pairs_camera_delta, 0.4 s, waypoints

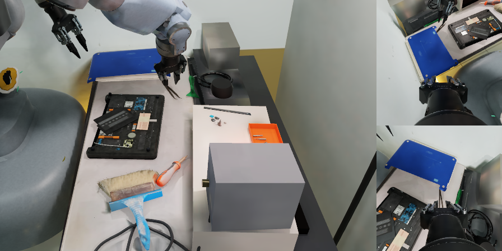R -54 -129 1123, -3 43 90, 90 -39 21, 28. L -346 -239 1186, 37 73 57, -39 68 -62, 40. Camera 656, 0 -77 -64

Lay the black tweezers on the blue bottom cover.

R: position x=+0 y=+5 z=+0 rotation rx=-0.1 ry=-0.1 rz=-0.2 grip=-1 | L: position x=+1 y=+0 z=+0 rotation rx=+0.2 ry=-0.1 rz=+0.2 grip=+1
